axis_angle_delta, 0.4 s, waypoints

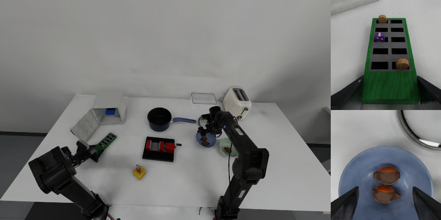R 405 -268 91, 24 6 -97, 23 -97 0, 62. L 315 413 14, 75 -43 -50, -50 -87 0, 58. Camera -80 8 824, 68 -1 -73, 3 -100 3

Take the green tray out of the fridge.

right position: 0.0 0.0 0.0; rotation: -0.33 0.76 -0.56 0.1; gripper: 6.1
left position: 0.1 0.0 0.1; rotation: 0.08 -0.95 -0.31 0.2; gripper: 7.6
